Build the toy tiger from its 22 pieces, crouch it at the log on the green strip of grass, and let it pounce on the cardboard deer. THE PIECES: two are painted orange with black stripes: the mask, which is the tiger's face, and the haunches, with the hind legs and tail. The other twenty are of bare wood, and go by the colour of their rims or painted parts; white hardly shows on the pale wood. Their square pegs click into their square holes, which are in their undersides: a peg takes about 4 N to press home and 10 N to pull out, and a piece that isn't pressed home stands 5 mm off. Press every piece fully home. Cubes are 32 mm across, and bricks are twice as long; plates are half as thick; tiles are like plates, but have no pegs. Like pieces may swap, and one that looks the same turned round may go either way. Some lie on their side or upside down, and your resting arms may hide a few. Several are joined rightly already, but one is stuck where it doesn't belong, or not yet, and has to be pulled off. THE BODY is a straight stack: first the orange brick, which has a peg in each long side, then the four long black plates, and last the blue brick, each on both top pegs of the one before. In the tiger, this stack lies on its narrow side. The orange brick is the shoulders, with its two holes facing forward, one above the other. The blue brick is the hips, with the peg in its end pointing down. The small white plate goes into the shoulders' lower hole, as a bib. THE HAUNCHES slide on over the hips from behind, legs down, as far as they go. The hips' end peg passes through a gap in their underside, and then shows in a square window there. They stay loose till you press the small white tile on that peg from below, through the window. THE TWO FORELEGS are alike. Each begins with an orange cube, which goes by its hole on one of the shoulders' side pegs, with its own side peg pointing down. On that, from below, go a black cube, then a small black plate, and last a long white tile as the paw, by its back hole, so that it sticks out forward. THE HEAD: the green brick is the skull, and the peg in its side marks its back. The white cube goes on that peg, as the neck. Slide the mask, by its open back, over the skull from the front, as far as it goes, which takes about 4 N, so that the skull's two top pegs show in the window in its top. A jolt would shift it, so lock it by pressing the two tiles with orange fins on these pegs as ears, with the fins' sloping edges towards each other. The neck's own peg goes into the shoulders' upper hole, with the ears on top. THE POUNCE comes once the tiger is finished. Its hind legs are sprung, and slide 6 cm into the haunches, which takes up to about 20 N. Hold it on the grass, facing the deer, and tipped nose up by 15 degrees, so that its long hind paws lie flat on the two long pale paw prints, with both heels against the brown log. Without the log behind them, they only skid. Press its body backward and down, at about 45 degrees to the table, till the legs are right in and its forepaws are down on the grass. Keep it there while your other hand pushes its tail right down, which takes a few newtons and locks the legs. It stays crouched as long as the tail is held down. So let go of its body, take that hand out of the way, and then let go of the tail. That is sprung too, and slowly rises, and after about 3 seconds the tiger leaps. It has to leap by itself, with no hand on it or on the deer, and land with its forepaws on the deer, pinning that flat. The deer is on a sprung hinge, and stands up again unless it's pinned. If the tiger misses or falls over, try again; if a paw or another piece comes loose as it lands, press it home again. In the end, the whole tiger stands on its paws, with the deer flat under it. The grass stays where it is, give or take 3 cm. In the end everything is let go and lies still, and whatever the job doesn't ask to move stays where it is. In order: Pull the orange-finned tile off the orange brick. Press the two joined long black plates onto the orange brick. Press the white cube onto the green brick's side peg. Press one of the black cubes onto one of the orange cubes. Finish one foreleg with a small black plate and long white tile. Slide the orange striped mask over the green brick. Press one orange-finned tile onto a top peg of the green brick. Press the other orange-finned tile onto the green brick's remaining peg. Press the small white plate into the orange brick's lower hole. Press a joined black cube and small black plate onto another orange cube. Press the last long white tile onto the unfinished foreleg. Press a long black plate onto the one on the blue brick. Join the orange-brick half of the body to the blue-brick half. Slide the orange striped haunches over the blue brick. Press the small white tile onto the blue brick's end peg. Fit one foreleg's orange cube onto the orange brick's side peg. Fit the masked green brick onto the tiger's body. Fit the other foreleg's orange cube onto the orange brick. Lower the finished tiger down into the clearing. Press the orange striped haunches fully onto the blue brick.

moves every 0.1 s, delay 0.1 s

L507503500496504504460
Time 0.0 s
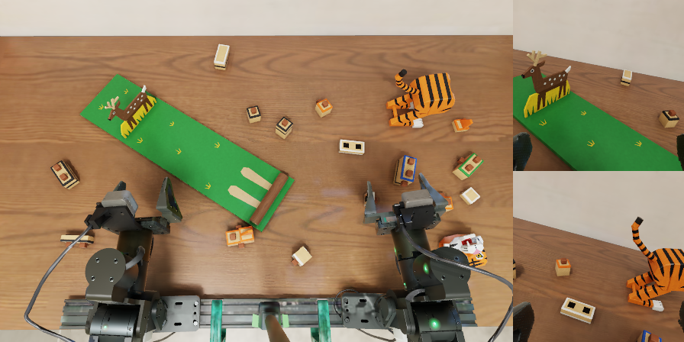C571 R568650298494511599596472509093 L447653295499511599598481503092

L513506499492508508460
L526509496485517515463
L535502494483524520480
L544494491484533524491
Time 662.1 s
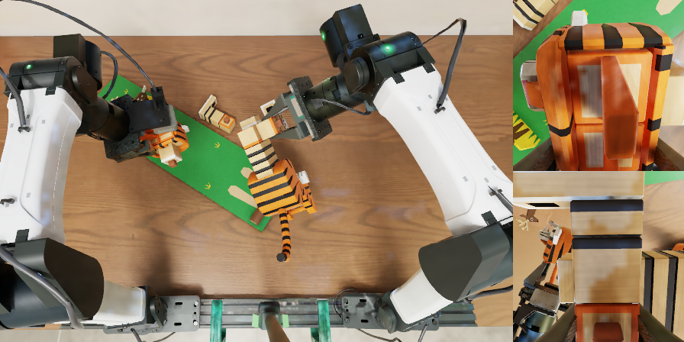C571 R506635314425565489543536417031 L446650317528595516532507405051

R507532503481512494490 L549453547512492488490
R506529502485509495490 L563472546506495490490
R506527501487507496490 L565485539503496492490
R506526501488506496490 L560485534503495493490
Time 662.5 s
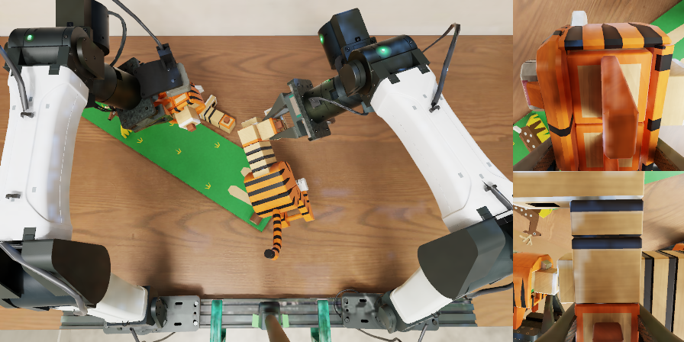C571 R506638315425566490537528411031 L463640331536590527537512408051

R506525501489505496490 L551483525504494494490
R506524501489505496490 L546482518505494495490
R506524501489505496490 L531485504504495496490
R506524501490505496490 L519486494504495497490
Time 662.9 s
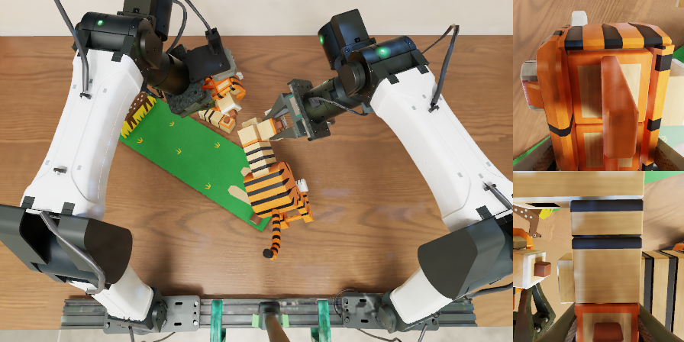C571 R506638314425566490536527411031 L478640336538588527539512409051

R506524501490505496490 L508488490504496498490
R506524501490505496490 L503487486504497498490
R506524500490505496490 L502479490506498498490
R506524500490505496490 L501476494506499497490
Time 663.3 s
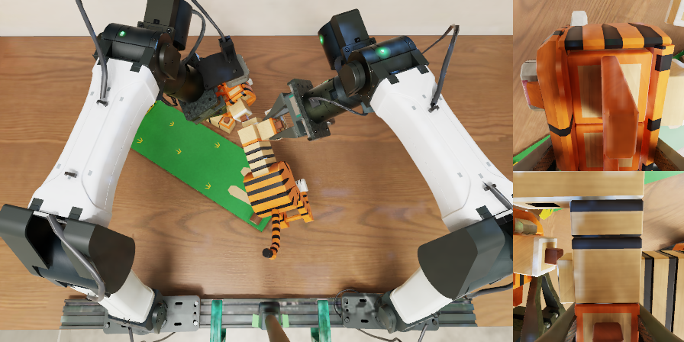C571 R506638315425566490536527411031 L481643334537589527542510410051

R506524500490504496490 L501477497506500497490
R506523500490504496490 L501480498506500497490
R506523500490504496490 L501480498506500498490
R506523500490504496490 L500480497505500498490
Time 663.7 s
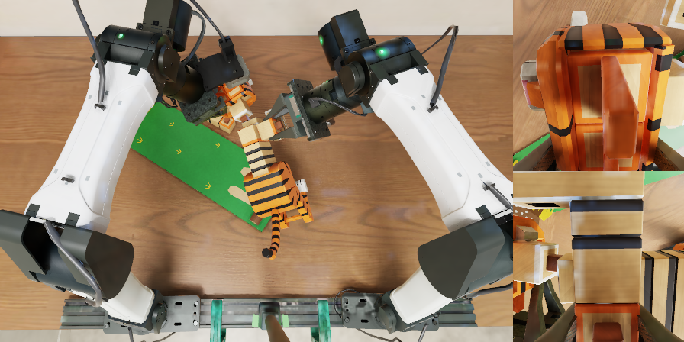C571 R506638315425566490536527411031 L481643334537589528543510410051

R506523500490504496490 L500479497505500498490
R506523500490504496490 L501479498506500497490
R505521500491504496490 L501479498506500497490
R503514500494503497490 L501479497506500497490
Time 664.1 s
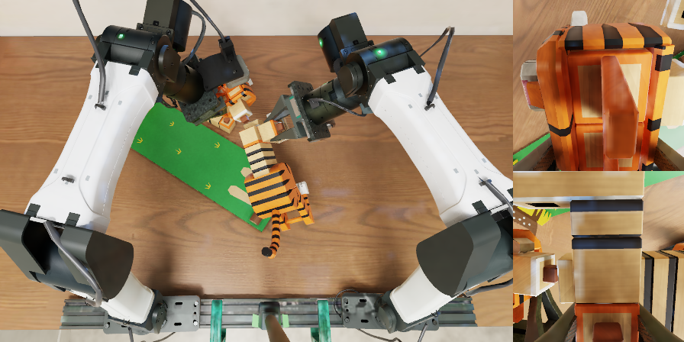C571 R507641315426567488535522409031 L481643334537589528543510410051

R502506499497502499490 L501479497506501498490
R501502499 L501479497506501498490
L501478498506501497490
L501478498506501497490
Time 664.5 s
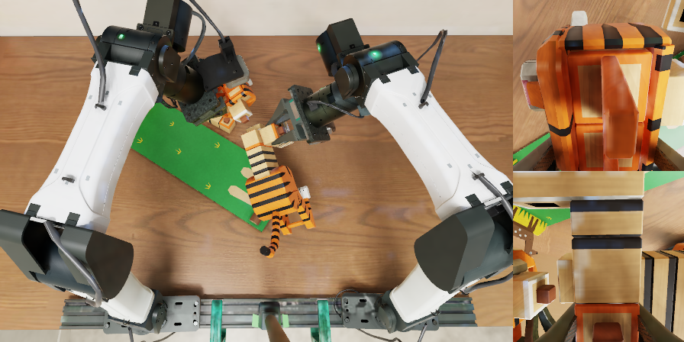C571 R507644315427568487534518408031 L481643333537589528543510410051

L501478498506501497490
L501478498506501497490
L501478498506501497490
L501480498505501498490
R499498500 L501485499504501498490
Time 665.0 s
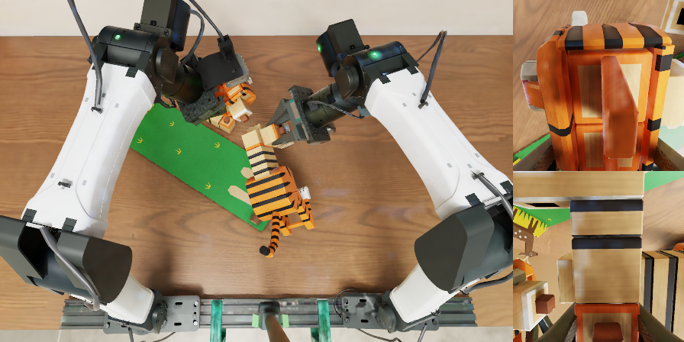C571 R508644315428568487533518407031 L481640333537588530543513411051

R499498499 L501491501
R500498499 L501494501
R500498499 L501494501
R500497499 L501494501
R499497500 L501494501
R499497500 L501494501
R499497499 L501494501
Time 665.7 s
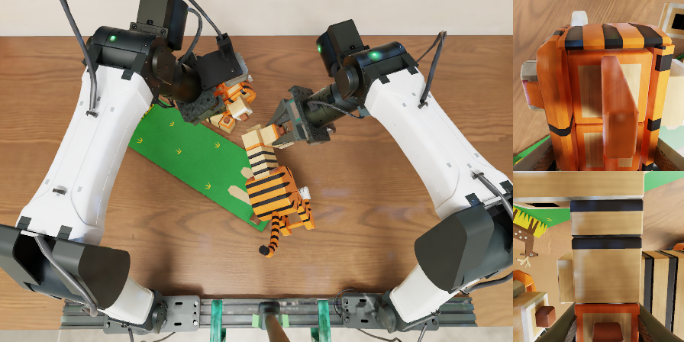C571 R508645315428568487533517407031 L481639333538587531543513411051

R499497499 L501494502
R500497499 L500495502
R499497499 L500496501
R499497499 L500497501
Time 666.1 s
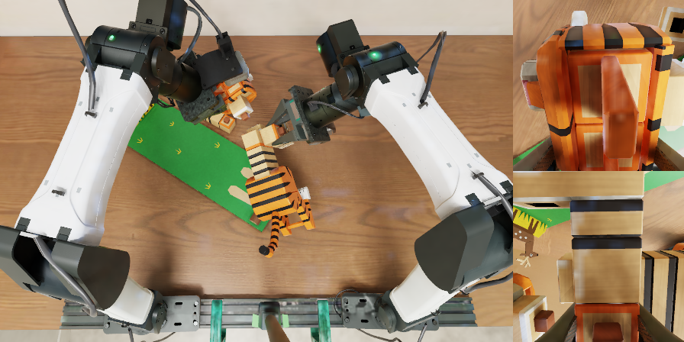C571 R508645315428568487533517407031 L482638333539587531543513411051

R499497499 L500497501
R500497499 L499497501
R499497499 L499498501
R499497499 L499498501
R500497499 L500498501
R500497499 L500498501
R500497500 L500498501
R499497499 L499498501
R499497499 L499498501
R500497499 L499498501
R500497499 L500498501
R499497499 L500498501
R499497499 L500498501
R499497499 L499498501
R500497499 L499498501
R499497499 L500498501
R499497499 L500498501
R500497500
R500497500
R499497499
R499497500
R499497500
R500497499
R500497500
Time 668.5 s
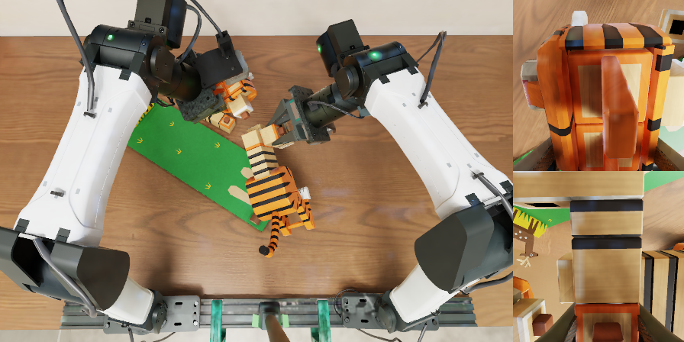C571 R508645315428568487533517407031 L482637333539586532543514411051

R499497499
R499497499
R500497500
R500497499 L502502499499500499490
R499497500 L504504498499501498490
R499497500 L505506496
R500497500 L506508494499502498490
R499497499 L505510490
R499497499 L505513487497501499490
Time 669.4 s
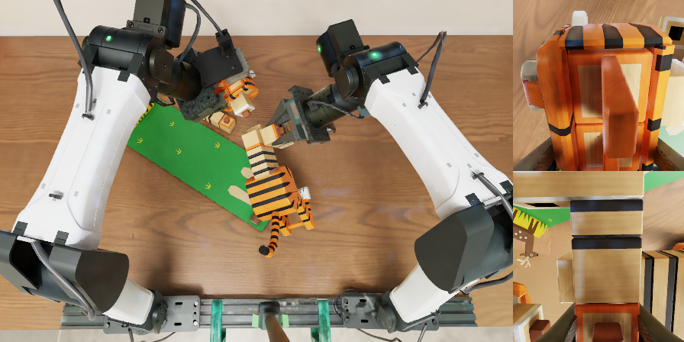C571 R508645315428568487533517407031 L483636333541585533542515411051

R500497499 L505514487496501499490
R499498499 L506513488496500500490
R499497499 L506513489497500500490
R499497499 L505513489497500500490
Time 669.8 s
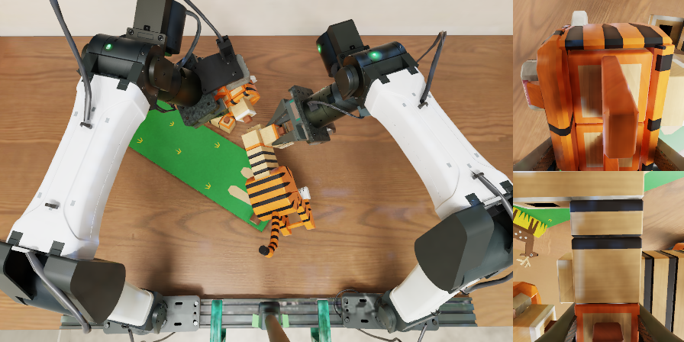C571 R508645315428568487533517407031 L483637330542585533541515410051

R500497500 L505514488496500500490
R500496501 L506514487495500500490
R500496502 L507514488494500499490
R500496503502500501490 L507514488494500499490
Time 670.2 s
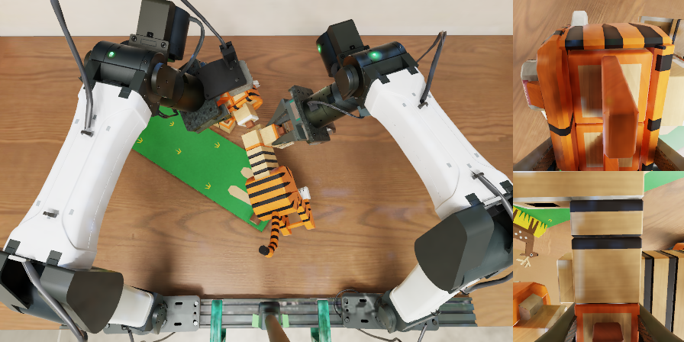C571 R508645315427568487533517407031 L485637328542585532540515409051

R500496503 L505514490495500499490
R500496503 L504514491495500499490
R500496502 L503513493495499499490
R500496502 L503513493495500499490
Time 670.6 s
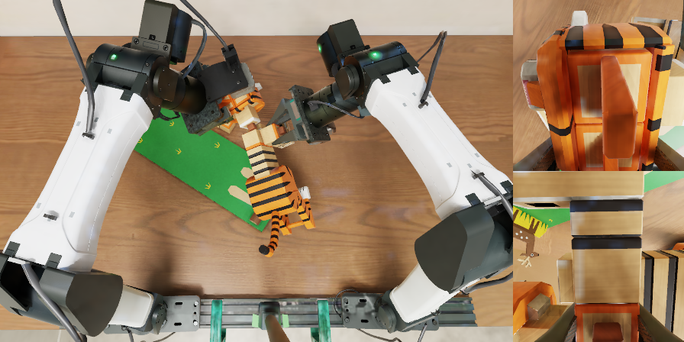C571 R508645315427568487533518407031 L485637327543584532539514409051

R499496502 L503513493495500499490
R499496502 L503513493495500500490
R500496502 L503513493495499500490
R500496502 L503513493495499499490
R499496502 L503513493495499500490
R499496502 L503513493495500500490
R500496502 L503513493495500500490
R500496502 L503513493495500500490
R500496502 L503513493495500500490
R499496502 L503513493495500500490
R499496502 L503512493496500500490
R499496502 L503510494496500500490
R499495502 L503508494497501500490
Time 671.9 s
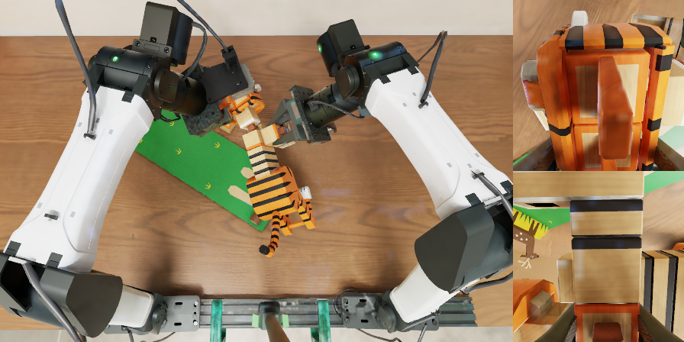C571 R508645315428568487533517407031 L485639327543585531541513410051

R498494502 L503508495497501500490
R498495502 L503507495497501500490
R498494502 L503507495497501500490
R498494502 L503507495497502500490
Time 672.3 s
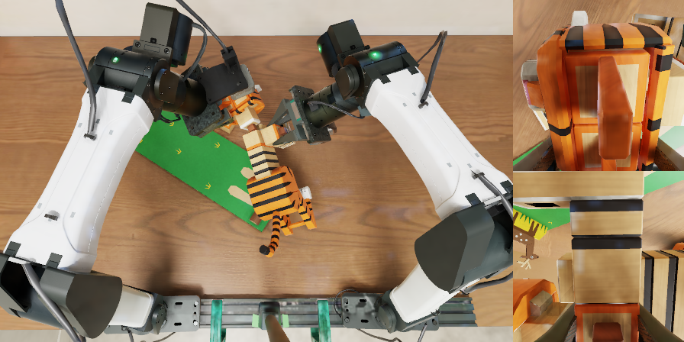C571 R508645315428568487533517407031 L485639327543585531541512410051

R498494502 L503507495497502500490
R498494502 L503507495497502500490
R498494502 L503507495497502500490
R498494502 L503507495497502500490
R498494502 L501501501499501500490
R498495502 L499494506500500500490
R498495502 L498493509
R498495502 L498493512
R500496503 L499495514
R500497503 L498495514
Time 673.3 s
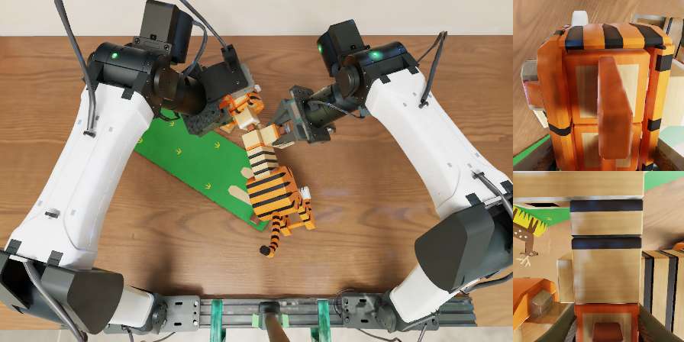C571 R508644315427567487533517407031 L485638327543586529541511409051

R499497502 L495498521
R499497502 L492501528502500501490
R500498502 L492500528
L489496528503499501490
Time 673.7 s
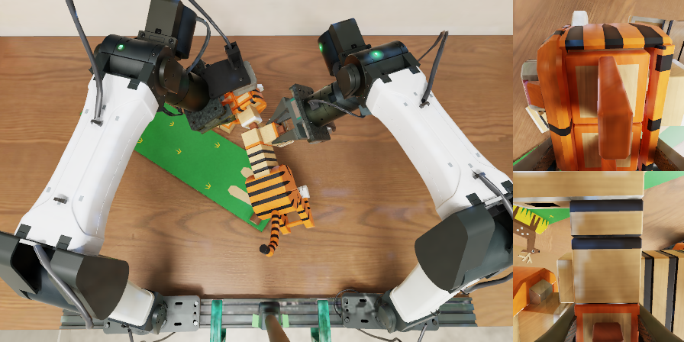C571 R508644315426566487533519407031 L487640328544586526539508408051

L488494523505497501490
L488494518505497502490
L490495513505497502490
L491496510505497502490
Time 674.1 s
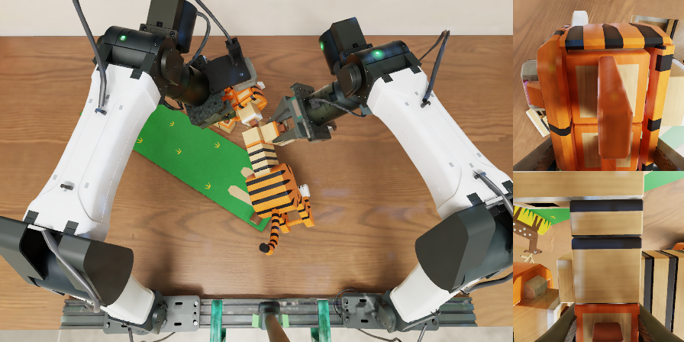C571 R508644316426567488532519407031 L487640330544586525537507408051

L491497508505497502490
L492497505504496502490
R499499498 L490496505504496502490
L490495506504496502490
L490495508504496502490
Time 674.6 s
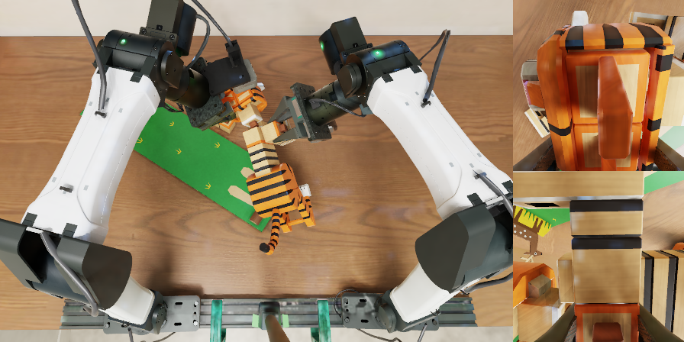C571 R508644316427567488532519407031 L487640330545586525537507408051

L490495508504496502490
L490495509504496502490
L490495509504496502490
L490495509504496502490
L490495509504496502490
L490495509504496502490
L492495508504496502490
L493496506503497502490
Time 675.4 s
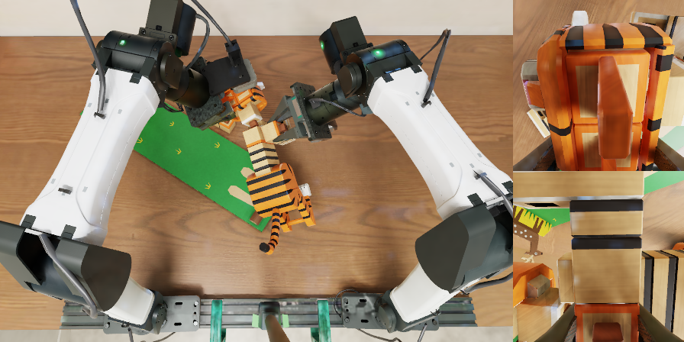C571 R508644316427567489532519407031 L486640330544586526538509408051

L494497504502497502490
L495497502
L496497502
L496497502
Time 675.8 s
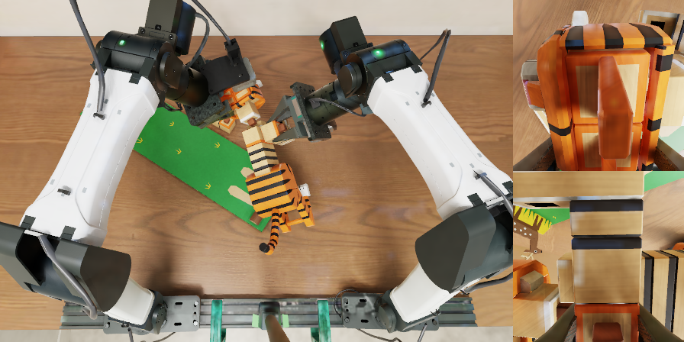C571 R508643316426567488532519407031 L486640331543586528538511408051

L497497502
L497496501
L497496501
L497497501
L497496501
L497496501
L497496502
L497496502
L497496502
L497496502
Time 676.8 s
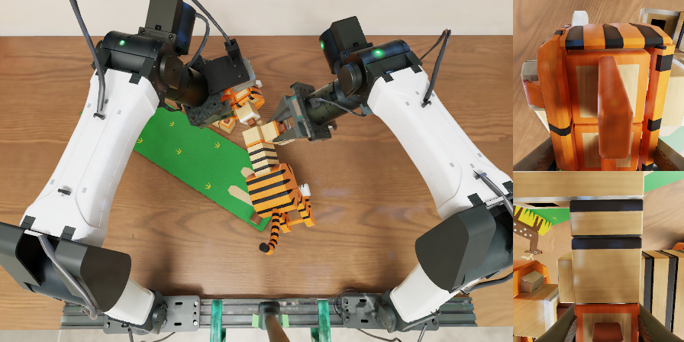C571 R508643316427567488532519407031 L485640331542586528538511408051

L497496501
L497496502
L498496501
L498497501
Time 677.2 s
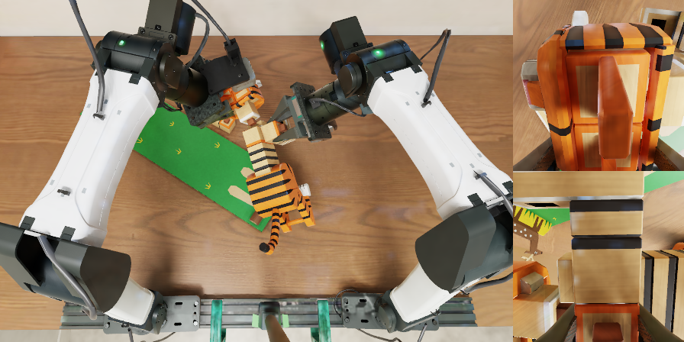C571 R508643316427567488532519407031 L485640331542586529539511409051

L498497502
L498497501
L498497501
L498497501
L498497502
L498497502
L498497501
L498497502
L498497502
L498497502
L498497502
L498497502
L498497501
L499498501
L500497501
L500498501
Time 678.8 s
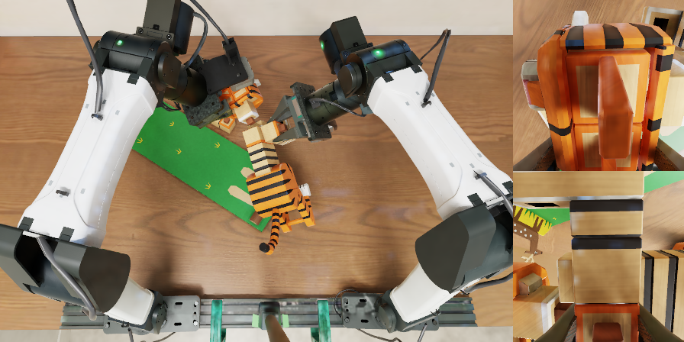C571 R508644316427567488532519407031 L485640331542586529540512409051

L500498501
L500498501
L500498501
L500498501
L500498501
L500498501
L500498501
L500498501
L500498501
L500498500
L501498500
L501498500
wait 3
L501499499
L502499497502500500490
L502498496
L502501493501500500490
L503508491
L503513490496500501490
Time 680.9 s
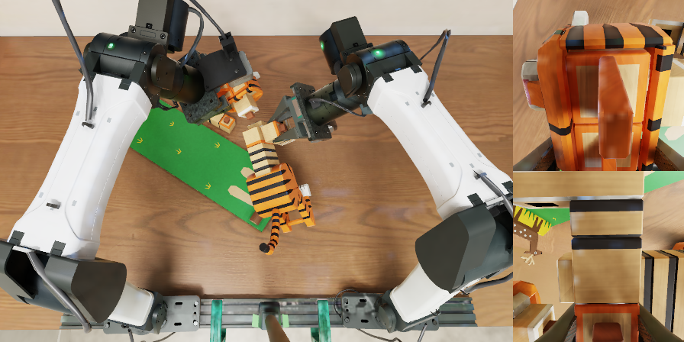C571 R508644316427567488532519407031 L484635332543583535541517410051

L503515490496500501490
L503514490496501501490
R500500501 L505513488496502501490
R500499502 L508512486495503500490
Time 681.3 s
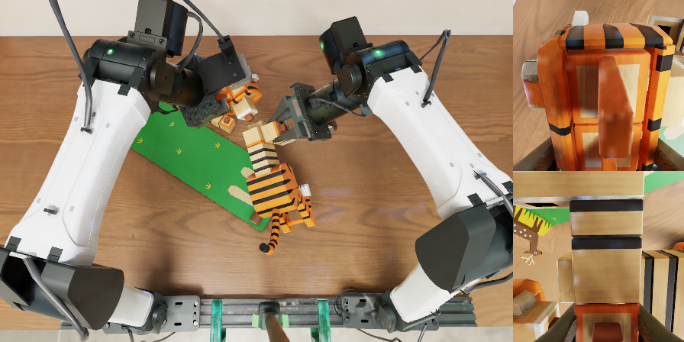C571 R508644316427567488532519407031 L484636331542583535542517411051

R500499503501501500490 L510513486495503500490
R500498504 L511513486495504499490
R499498504 L510513487495503500490
R499498504 L508512490495503500490
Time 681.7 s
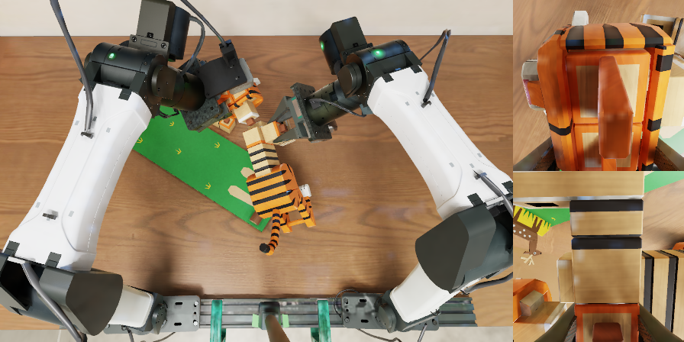C571 R508644316427567488532519407031 L485637329542584534541516410051

R499498504 L508511491496503499490
R499498504 L507511491496503500490
R499498504 L507511491496503500490
R499498504 L507511491496503499490
R500498503 L507511491496503499490
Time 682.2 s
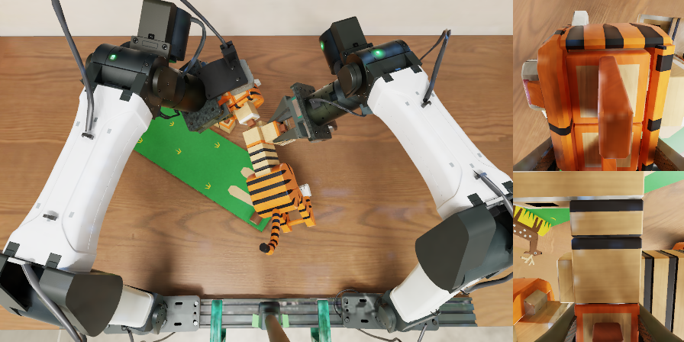C571 R508644316427567488532519407031 L485637329542584534541516410051

R500498503 L507511492496503500490
R499498502 L507511492496503500490
R499498502 L507510492496503499490
R499498502 L507510492496503499490
R499498502 L507511492496503499490
R499498502 L507511492496503500490
R499498502 L507511492496503500490
R500498502 L507511492496503499490
R500498502 L507511492496503499490
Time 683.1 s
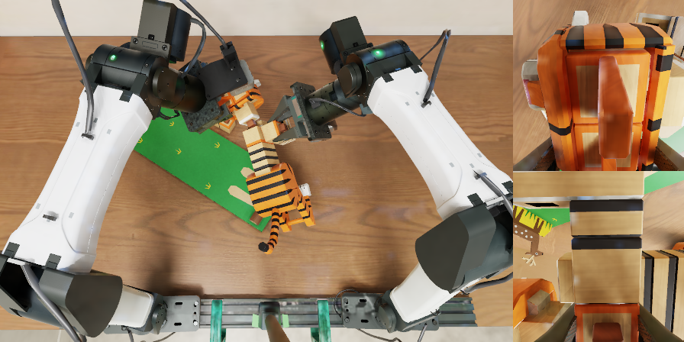C571 R508644316427567489532519407031 L485637328542584534541516410051

R500498502 L507510492496503500490
R499498502 L507511492496503500490
R499498502 L507511492496503499490
L507511492496503499490
L507511492496503500490
L507510492496503500490
L507511492496503499490
L507510492496503499490
L507511492496503500490
L507511492495503500490
L507511492495503500490
R502501503501501500490 L509512488493504499490
R504502506502502499490 L512512485491506499490
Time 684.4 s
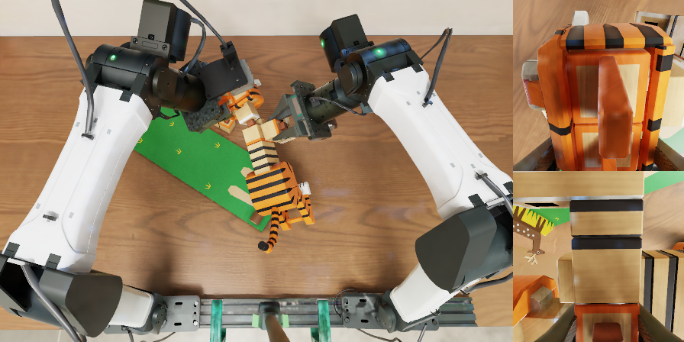C571 R508643317427567490532520407031 L485637329543584534541516410051

R499495504503500501490 L513521487490505500490
R496488501503499504490 L515528490490505501490
R494483500504498506490 L515533490490506502490
R492479499504498507490 L515537489488506503490
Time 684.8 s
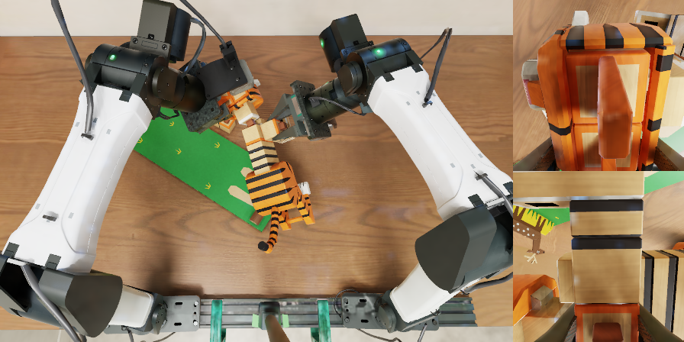C571 R508643317427567490532520407031 L485637329542584534542516411051

R492480499504498507490 L514536488488506502490
R494482499504498506490 L514534487488506501490
R495483501504499506490 L516532483488507500490
R496483504505500506490 L519532480487509499490
